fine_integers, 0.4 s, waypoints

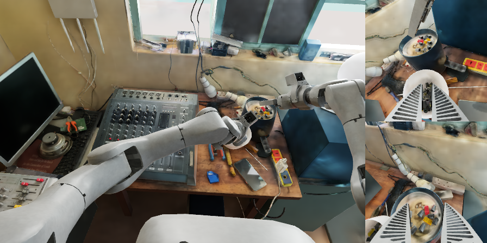R 758 -335 203, 64 24 -73, 35 -94 0, 75. L 625 -203 149, 61 -38 -69, -72 -62 -30, 19. Camera 1 36 888, 66 1 -75, 5 -100 3
75788,-33472,20340,-27622,-4915,-10935,7462,62523,-20278,14880,25123,-13457,12114,1907

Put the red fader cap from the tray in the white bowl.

76764,-33050,19806,-27621,-4893,-10948,5722,61966,-18619,17148,25281,-12536,12200,2038
